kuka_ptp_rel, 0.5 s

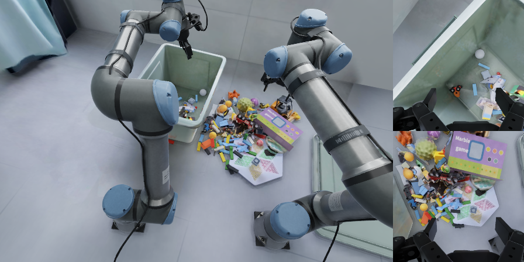R joints -66 -82 -92 -97 90 52, 440 -250 370, 0 0 -100, -48 -88 0, 87. L joints -89 -115 -65 -76 82 59, 735 155 324, 24 -13 -96, -84 -52 -14, 88. Camera -185 27 980, 56 3 -83, 10 -99 3

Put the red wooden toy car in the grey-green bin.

END
